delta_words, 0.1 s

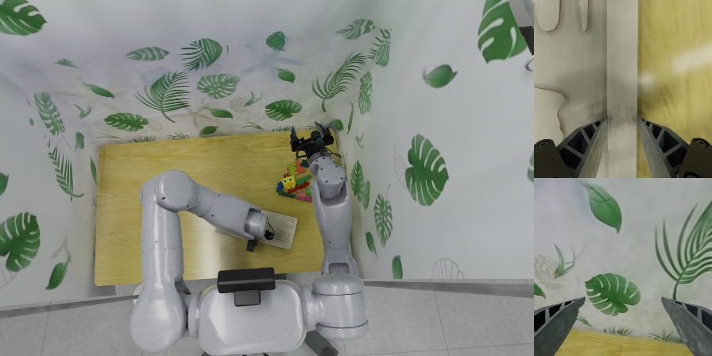R 120 876 501, -21 28 94, 98 3 21, 78. L -67 1173 162, 0 100 -3, -24 -3 -97, 30. Camera 1191, -1 94 33, 100 1 0

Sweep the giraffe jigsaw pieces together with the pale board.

L left 3 down 1 near 1 tipaway 0 close 30
